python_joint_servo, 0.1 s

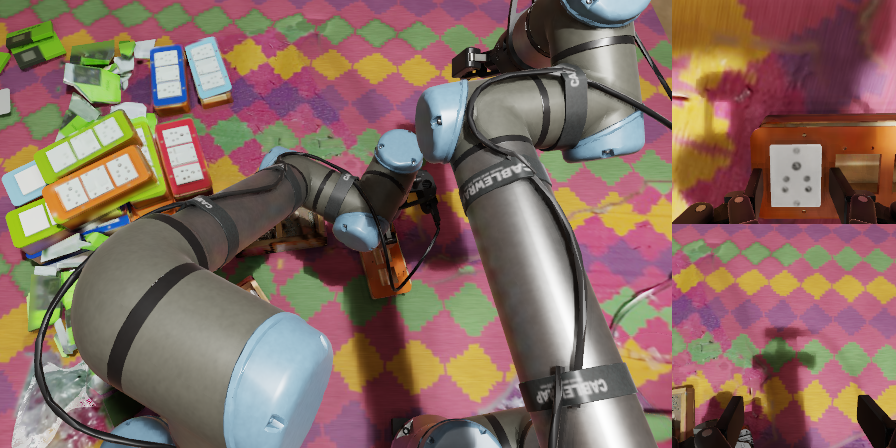R joints -80 -80 -100 -64 86 8, 548 -287 410, 47 0 -88, 2 -100 1, 88. L joints -117 -112 -108 -50 92 49, 440 -139 58, 0 0 -100, -97 -23 0, 55. Camera 25 -36 974, 42 -2 -91, 1 -100 2
right.servo_j([-1.396, -1.397, -1.739, -1.114, 1.500, 0.138])
right.gripper.move(0.088)
left.servo_j([-2.045, -1.956, -1.883, -0.875, 1.602, 0.860])
left.gripper.move(0.055)

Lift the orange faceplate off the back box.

left.servo_j([-2.045, -1.964, -1.887, -0.864, 1.602, 0.859])
left.gripper.move(0.056)
